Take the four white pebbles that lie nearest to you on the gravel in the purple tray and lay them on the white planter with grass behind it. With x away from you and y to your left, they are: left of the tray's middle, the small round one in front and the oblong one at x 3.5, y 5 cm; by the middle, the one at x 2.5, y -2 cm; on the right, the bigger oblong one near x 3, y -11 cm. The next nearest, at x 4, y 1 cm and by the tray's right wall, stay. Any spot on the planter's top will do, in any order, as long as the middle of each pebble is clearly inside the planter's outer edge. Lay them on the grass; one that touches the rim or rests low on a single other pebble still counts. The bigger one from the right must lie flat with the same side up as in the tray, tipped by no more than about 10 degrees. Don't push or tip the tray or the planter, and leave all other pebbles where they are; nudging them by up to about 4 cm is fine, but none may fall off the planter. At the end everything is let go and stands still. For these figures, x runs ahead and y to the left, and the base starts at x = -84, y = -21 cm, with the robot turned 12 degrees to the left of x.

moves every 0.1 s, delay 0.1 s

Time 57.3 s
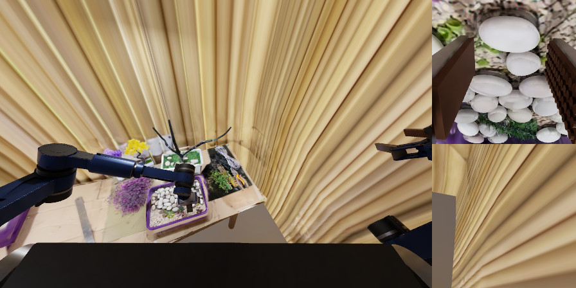C544 R623574330500560580588462529076 L463699335494595529402499482039 E500545

L501502499
L500503499
L500503499
L500503500
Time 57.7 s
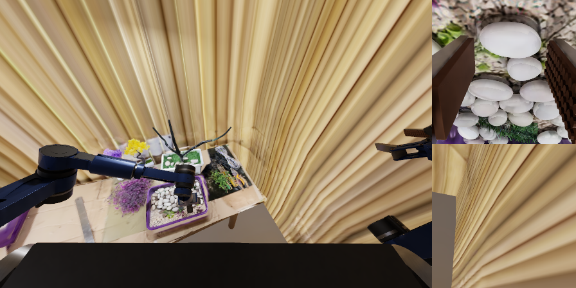C544 R623574330500560580588462529076 L463700335494595529402499482039 E500545

L500503500
L500502500
L500502500
L500503500
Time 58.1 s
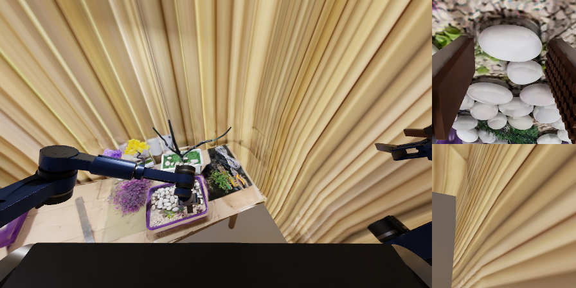C544 R623574330500560580588462529076 L463701335494595529402499482039 E500545

L500503499
L500502500
L500502500
hold
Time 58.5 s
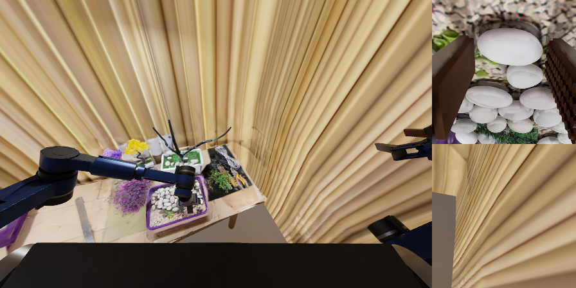C544 R623574330500560580588462529076 L463702335494595529402499482039 E500545

L500502500
L500502500
hold
L500502500
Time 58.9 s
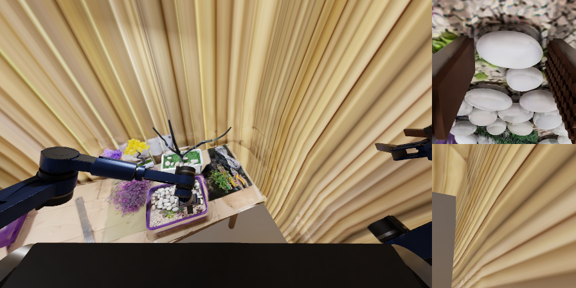C544 R623574330500560580588462529076 L463702335494595529402499482039 E500545

L500502500
L501501500
L501502500
L500500500
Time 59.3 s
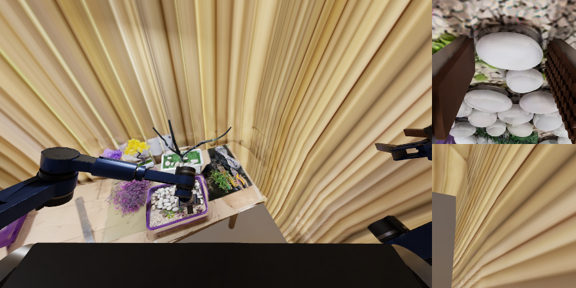C544 R623574330500560580588462529076 L463703335494595530402499482039 E500545

L500500500
hold
L500500500
L500499499
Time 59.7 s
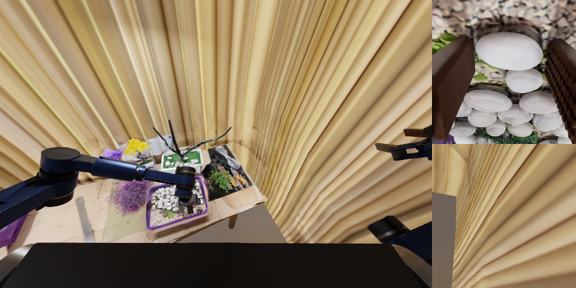C544 R623574330500560580588462529076 L463703335494595530402499482039 E500545

L499499499
hold
hold
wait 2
L500500500500500500489
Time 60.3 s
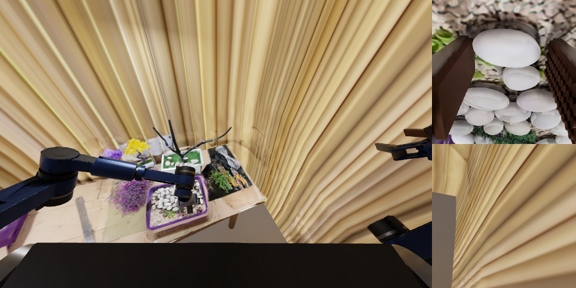C544 R623574330500560580588462529076 L463703336494595530402499482039 E500545

L500500500500500500489
L500500500500500500492
L500500500500500500494
L500496500500500500494
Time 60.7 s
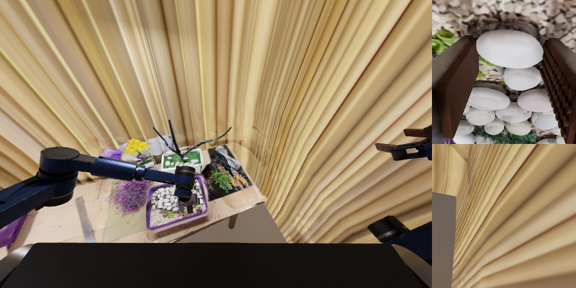C544 R623574330500560580588462529076 L463703335494595530402499482035 E500545

L500491500500500500494
L496475506500502500504
L492461513501504500500
L482457529504514498500
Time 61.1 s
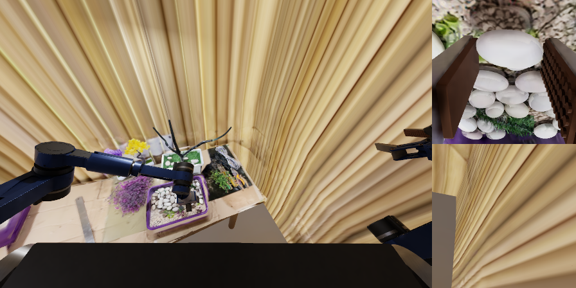C544 R623574330500560580588462529076 L462695336495595529401500484035 E500545

L475458540505524497500
L465467550507531497500
L464474551509538496500
L464482546508532496500
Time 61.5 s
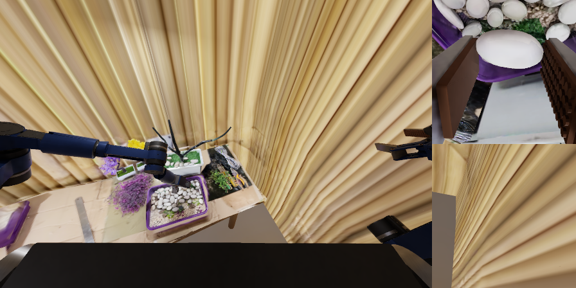C544 R623574330500560580588462529076 L453679354514592536404504529035 E500545

L469489537506526497500
L474493532505522498500
L476495529504518498500
L480496526503515498500
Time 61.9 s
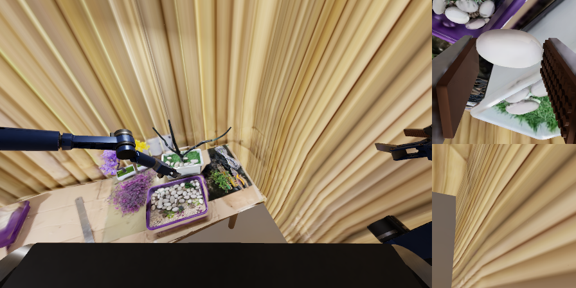C544 R623574330500560580588462529076 L442674367534588533426503567035 E500545

L483497522502512498500
L484497524502513498500
L484498526503515498500
L479501541503515498500
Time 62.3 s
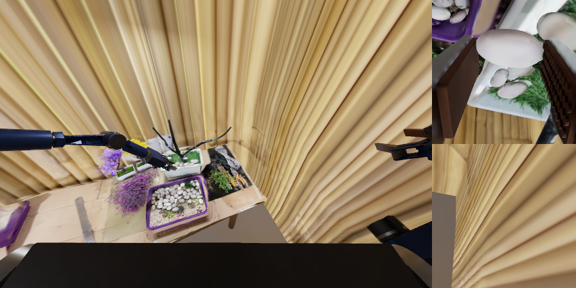C544 R623574330500560580588462529076 L437672377543586528442502582035 E500545

L475504554502514498500
L490513550501506498500
L502523541
L509518520
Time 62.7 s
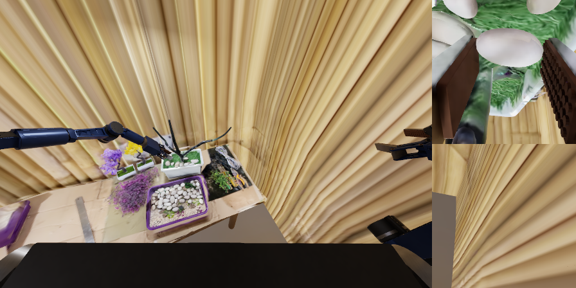C544 R623574330500560580588462529076 L428676399550584524458499591035 E500545

L510511506
L504504501
hold
hold
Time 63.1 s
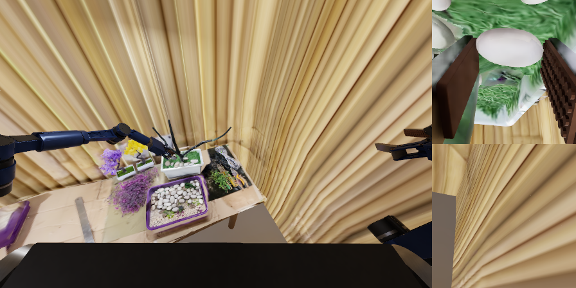C544 R623574330500560580588462529076 L431680402550583523459500591035 E500545

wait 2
L501501500
L501503500
L501503500
L501502500
L501503500
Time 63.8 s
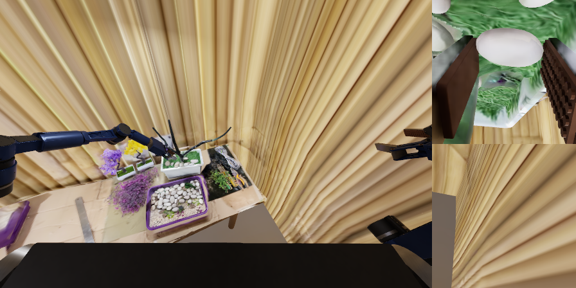C544 R623574330500560580588462529076 L431680402550583523459500591035 E500545

L501503500
L501502500
L501502500
L501503500
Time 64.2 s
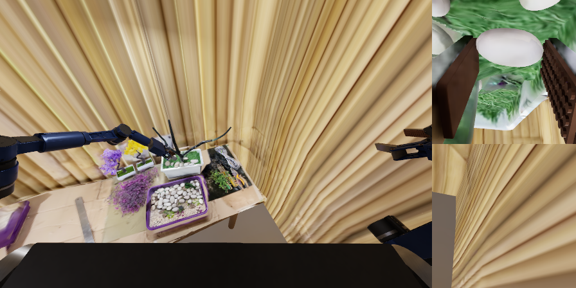C544 R623574330500560580588462529076 L432681402550583523459500591035 E500545

L501503500
L502503500
L501502500
L501502500
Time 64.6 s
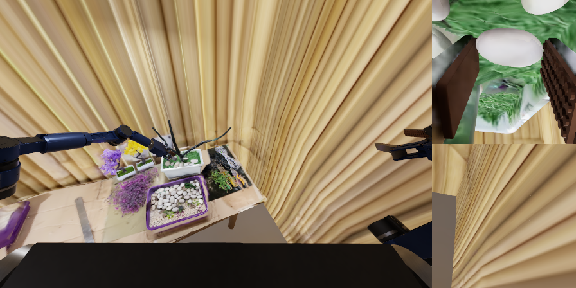C544 R623574330500560580588462529076 L432682402550584523459500591035 E500545

L501503501
L501503501
hold
hold
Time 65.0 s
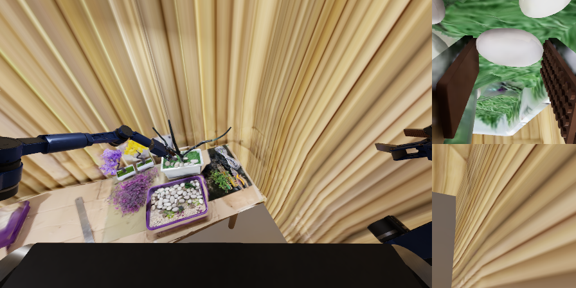C544 R623574330500560580588462529076 L432683402550583523459500591035 E500545

L500501500
L501502500
L501502500
hold
L500501500
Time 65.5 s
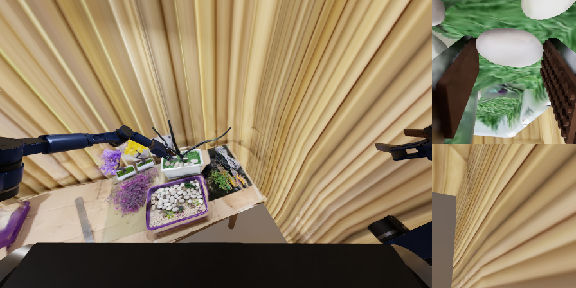C544 R623574330500560580588462529076 L432684402550583523459500591035 E500545

L500502500
L500500500
L500500500
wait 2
L500500500500500500514
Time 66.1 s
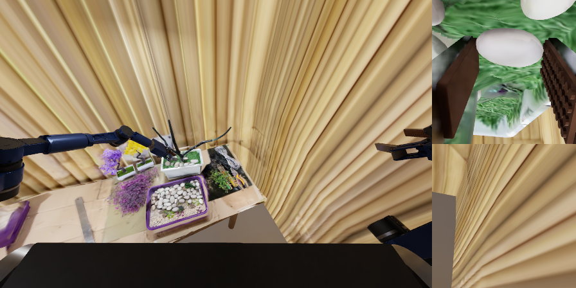C544 R623574330500560580588462529076 L433684402550583523459500591035 E500545

L500500500500500500506
L498496499
L497491499
L486476495
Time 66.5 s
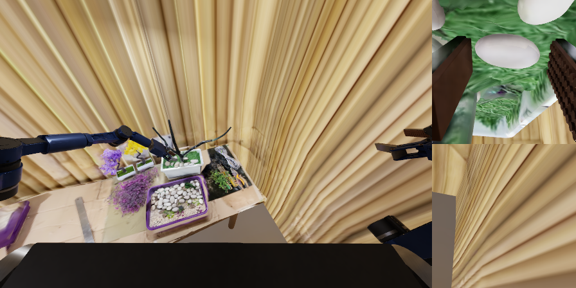C544 R623574330500560580588462529076 L431683402550584523459500591042 E500545

L477462490
L484473466497493503500
L497489442493486505500
L505496444491485506500
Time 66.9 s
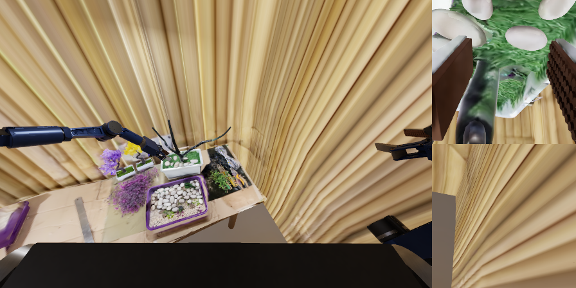C544 R623574330500560580588462529076 L426673391545586523450503587041 E500545

L506500458490483507500
L510501462490482507500
L512502461489481507500
L514504455485476509500
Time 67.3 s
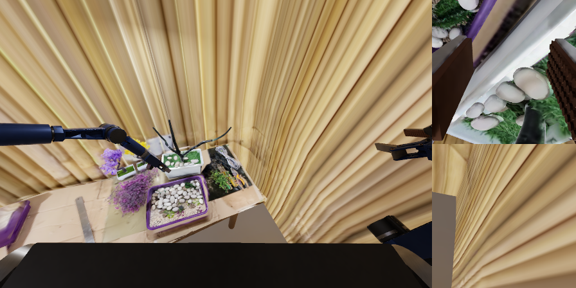C544 R623574330500560580588462529076 L428673370530594519426510567041 E500545

L517505449483471510500
L520510443482469511500
L522516437480467512500
L521526438483473510500
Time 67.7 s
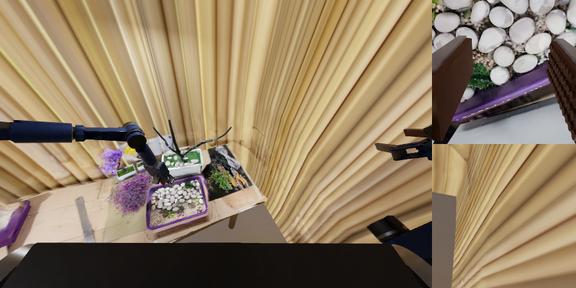C544 R623574330500560580588462529076 L435677346508600500403508521041 E500545

L521535441487480507500
L516540455493489504500
L510543469498498501500
L505529482
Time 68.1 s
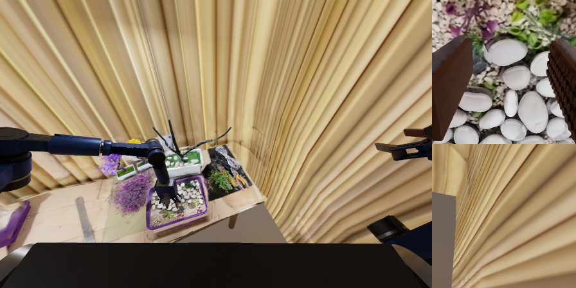C544 R623574330500560580588462529076 L442692325501599486400500495041 E500545

L502515492
L501506498
hold
hold
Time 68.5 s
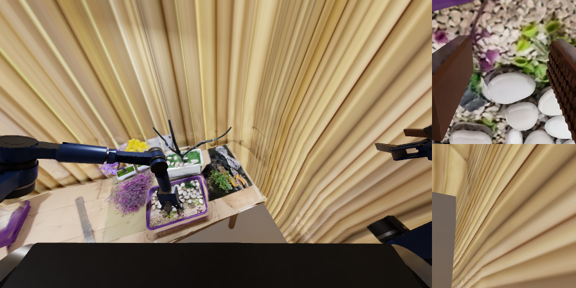C544 R623574330500560580588462529076 L443698322501599485400500495041 E500545

hold
L500502501
L500503501
L500502500
L499502500
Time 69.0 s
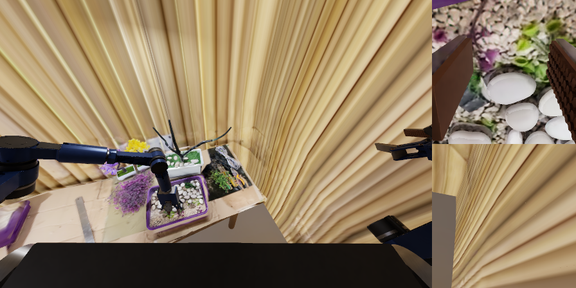C544 R623574330500560580588462529076 L443699322501599485400500495041 E500545

L499503501
L500503501
L500502500
hold
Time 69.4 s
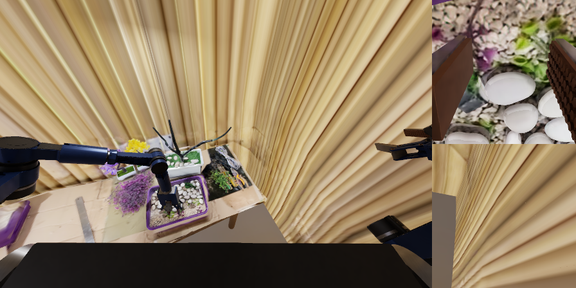C544 R623574330500560580588462529076 L443700322501599485400500494041 E500545

L500502500
L500503500
L500503500
L500502500
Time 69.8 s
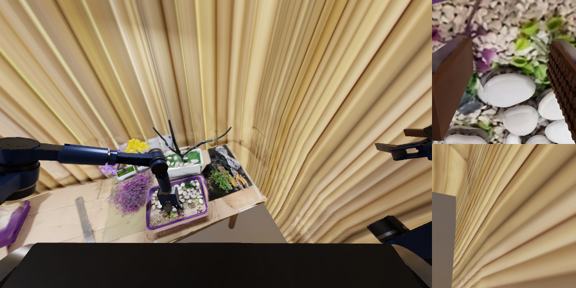C544 R623574330500560580588462529076 L443701322501599485400500494041 E500545

L501502499
L501503499
L500503500
hold
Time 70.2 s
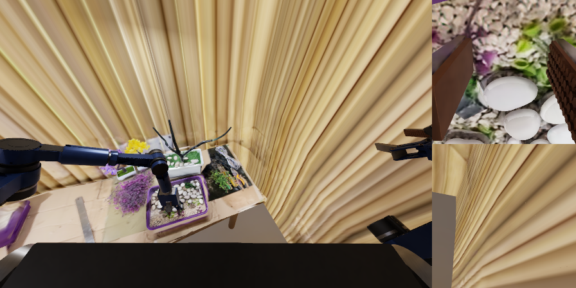C544 R623574330500560580588462529076 L443702322501599485400500495041 E500545

hold
L500501500
L500502500
L500502499
hold
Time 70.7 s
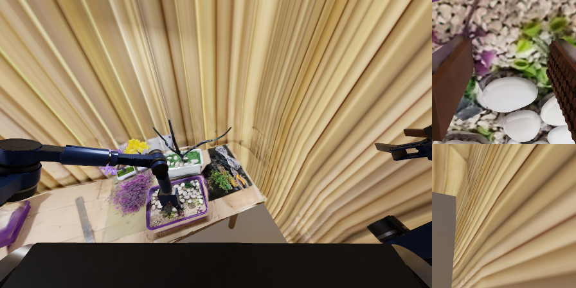C544 R623574330500560580588462529076 L443702322501599485400500495041 E500545

L500502500
L500502500
hold
L500502500
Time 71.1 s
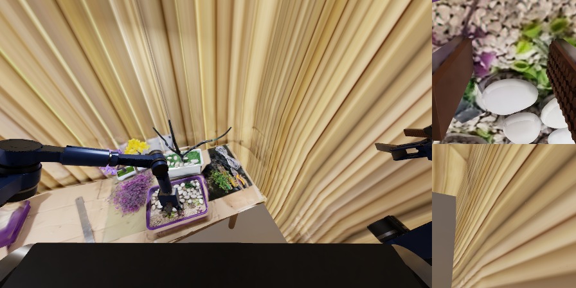C544 R623574330500560580588462529076 L443703322501599485400500495041 E500545

L500500500
L500500500
L500500500
L500499500
hold
L499499502
L499499504
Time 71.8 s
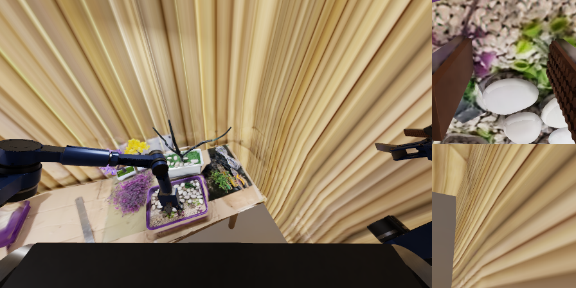C544 R623574330500560580588462529076 L442703322501599485400500495041 E500545

L500500507
L500501509
L499502509
L499502507
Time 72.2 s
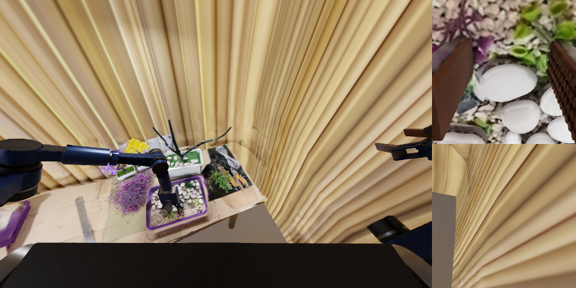C544 R623574330500560580588462529076 L442703325501599485400500495041 E500545

L500501503
hold
hold
hold
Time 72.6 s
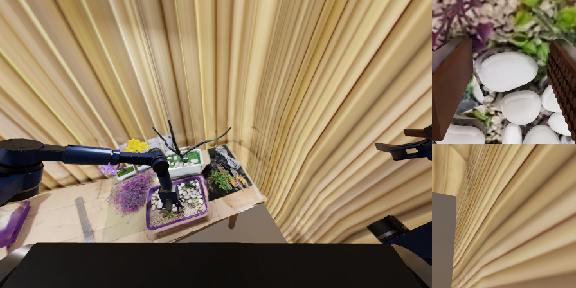C544 R623574330500560580588462529076 L442703326501599485400500495041 E500545

L500500500500500500483
L500500500500500500483
L500501500500500500490
L500501500500500500493
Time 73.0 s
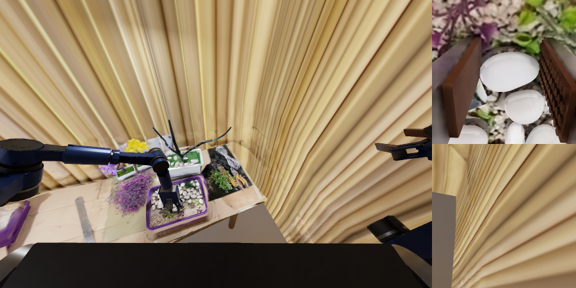C544 R623574330500560580588462529076 L442703326501599485400500494032 E500545

L500500500500500500493
L500500500500500500493
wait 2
L500496500
L500492500
L498476506
L497461509501499500490
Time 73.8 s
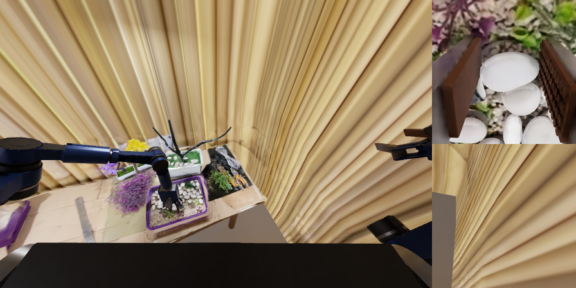C544 R623574330500560580588462529076 L442700327501599485400500495032 E500545

L493455523505497500490
L489453535507496501504
L484461548509495501500
L483470553510495501490
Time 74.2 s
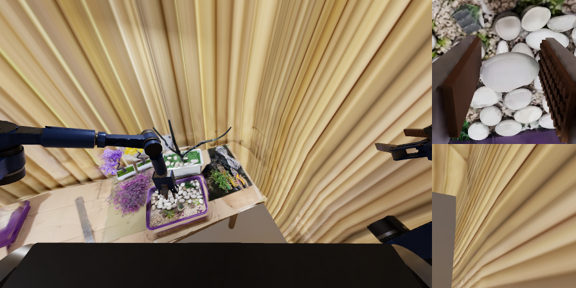C544 R623574330500560580588462529076 L438681338500600493401500490032 E500545

L481479555509494502490
L481485558509494501504
L482495558507496501500
L482503558505497501490
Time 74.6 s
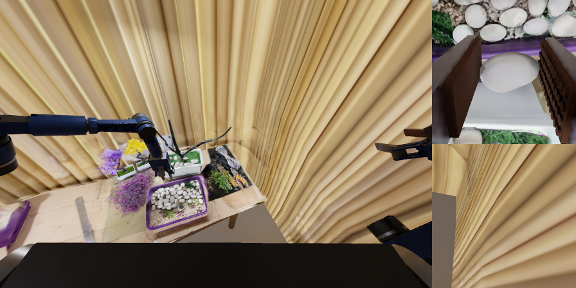C544 R623574330500560580588462529076 L430673361498600506402499482032 E500545

L486514549503497500490
L490521538501499500504
L494517521
L498510509500499500490
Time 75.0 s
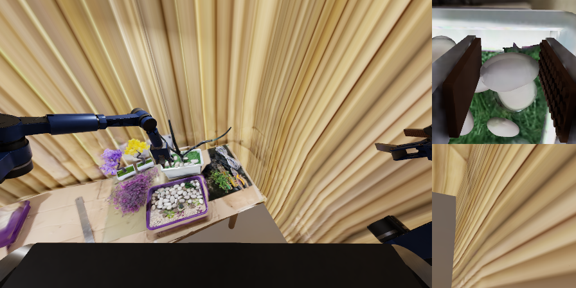C544 R623574330500560580588462529076 L424678382498599510402500480032 E500545

L500504503
L500501500500500500504
hold
L500500500500500500490
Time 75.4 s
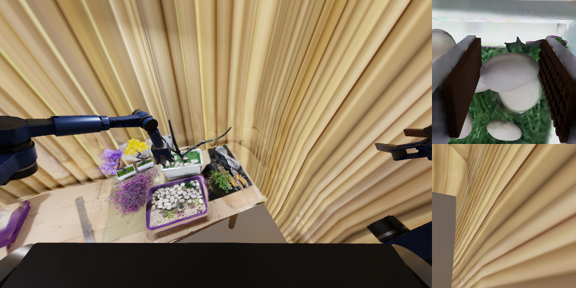C544 R623574330500560580588462529076 L425680383498599510402500480032 E500545

hold
L500501500500500500504
L500501501
L501502500500500500490
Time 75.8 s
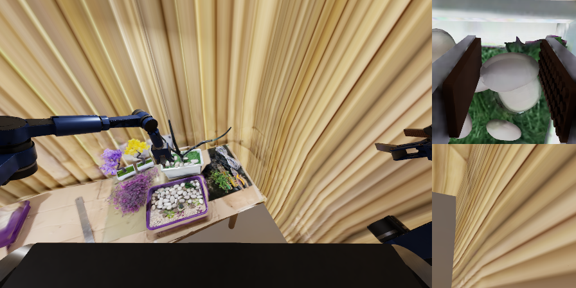C544 R623574330500560580588462529076 L425680383498599510402500480032 E500545

L501503500
L500503500500500500504
L500503500
L501503500500500500490
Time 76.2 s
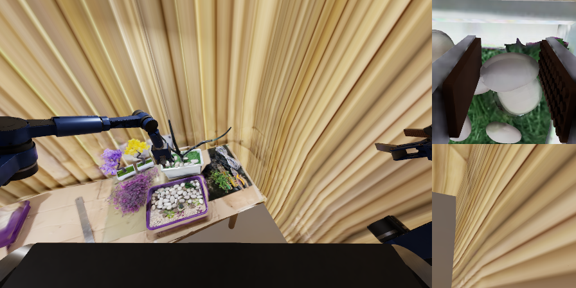C544 R623574330500560580588462529076 L425681383498599510402500480032 E500545

L500503500
L500503501500500500504
L500503500
L500502500
